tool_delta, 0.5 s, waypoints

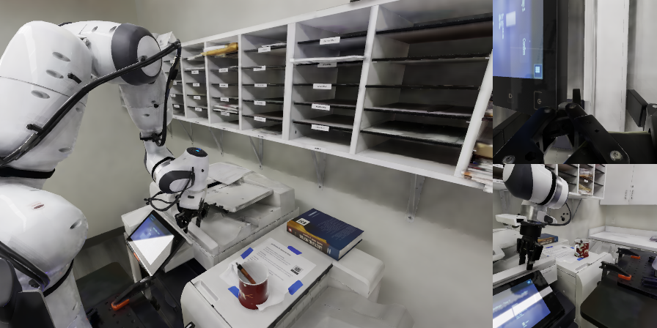R -223 552 809, -18 97 19, 73 1 68, 52. Camera 616, 0 34 94, 100 1 0

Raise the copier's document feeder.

R499507517499500501496
